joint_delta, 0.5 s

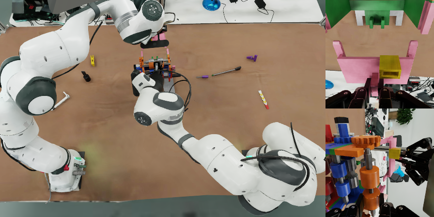R joints -40 -52 95 -112 -21 135 -3, 390 9 354, 91 -17 -38, 39 2 92, 30. L joints -27 20 -25 -88 38 121 110, 572 47 370, 49 5 -87, -11 99 0, 13. Camera -177 3 1172, 39 0 -92, -1 -100 0

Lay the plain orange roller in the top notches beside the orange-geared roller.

R500500502498497502503470 L500500500500500500500487
